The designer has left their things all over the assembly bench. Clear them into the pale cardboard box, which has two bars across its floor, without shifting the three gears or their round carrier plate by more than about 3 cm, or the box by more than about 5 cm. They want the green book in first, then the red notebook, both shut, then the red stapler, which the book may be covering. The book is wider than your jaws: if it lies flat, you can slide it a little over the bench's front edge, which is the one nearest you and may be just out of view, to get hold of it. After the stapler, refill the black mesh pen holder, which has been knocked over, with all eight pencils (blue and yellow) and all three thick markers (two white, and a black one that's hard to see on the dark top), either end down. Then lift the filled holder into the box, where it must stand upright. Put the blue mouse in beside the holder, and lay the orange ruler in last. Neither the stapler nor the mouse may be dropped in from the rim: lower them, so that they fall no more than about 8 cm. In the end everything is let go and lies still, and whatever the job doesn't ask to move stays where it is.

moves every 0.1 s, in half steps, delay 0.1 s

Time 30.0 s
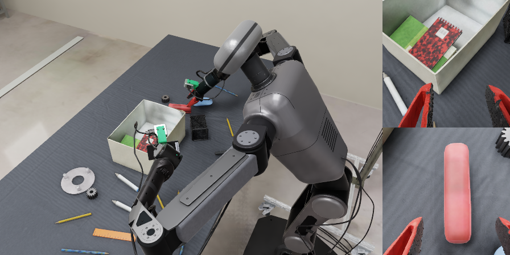C543 R494761574433574503504499600060 L471719455481562576597500524038

hold
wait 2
R488520502
R471540501
R453560502498500500500
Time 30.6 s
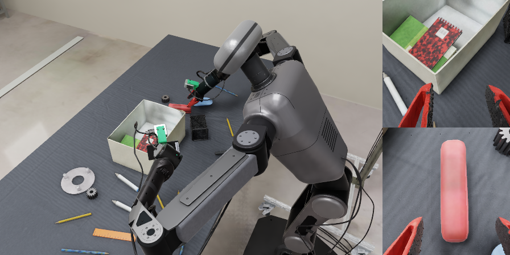C543 R494763576433574505505498600060 L471719455481562576597500524038

R439568490
R451550492
R467532490
R483512493500498502460
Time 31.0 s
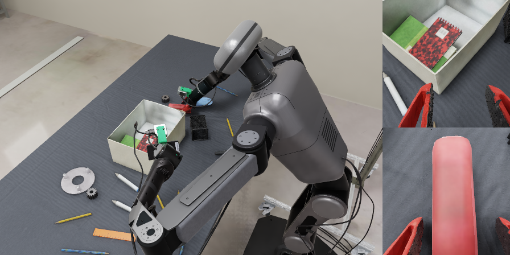C543 R485774576433575504505499600060 L471719455481562576597500524038

R494506499500498500460
R498502500500498500460
R498500502500500500470
R497500504500500500470
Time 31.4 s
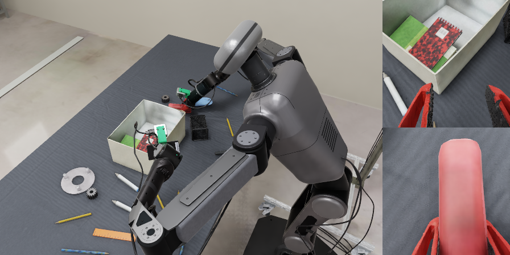C543 R484775575433574503504499600030 L471719455481562576597500524038

R497500504500500500470
hold
hold
hold
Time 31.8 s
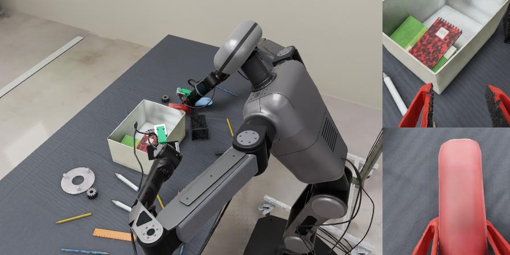C543 R484775575433574503504499600030 L471719455481562576597500524038

hold
R498478500
R498454498
R487410482499486504490
R468372470502474512490
R452354462501464516490
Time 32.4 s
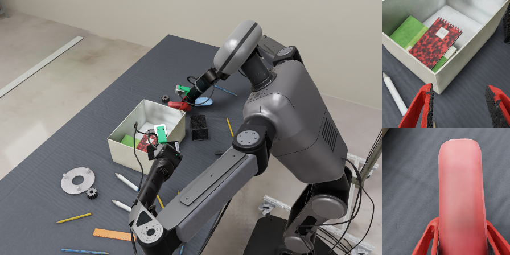C543 R483766572434575499498500600030 L471719455481562576597500524038

R448356447501456518490
R440368431499452516490
R436378420500450512490
R424410396503448507490
